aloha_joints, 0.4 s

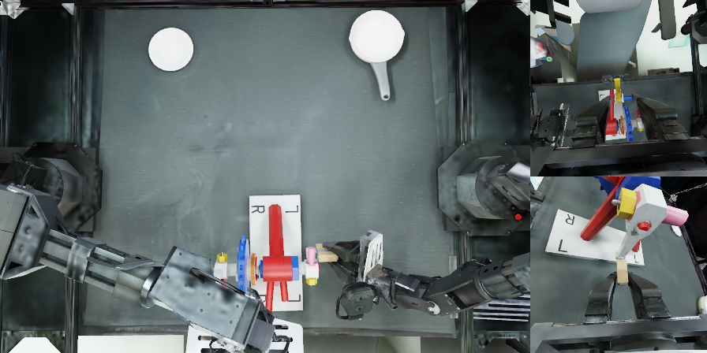R joints 45 5 49 -85 48 102, -129 -123 63, 27 76 -59, 90 1 43, 16. L joints -18 22 -31 -29 88 70, -250 28 243, -49 2 -87, 2 100 1, 39. Camera -21 -3 832, 6 1 -100, 0 -100 -1
[-0.313, 0.393, -0.542, -0.498, 1.538, 1.218, 0.64, 0.784, 0.095, 0.849, -1.482, 0.836, 1.784, 0.25]

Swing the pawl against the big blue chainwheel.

[-0.313, 0.393, -0.542, -0.498, 1.538, 1.218, 0.64, 0.848, 0.133, 0.783, -1.425, 0.879, 1.768, 0.24]
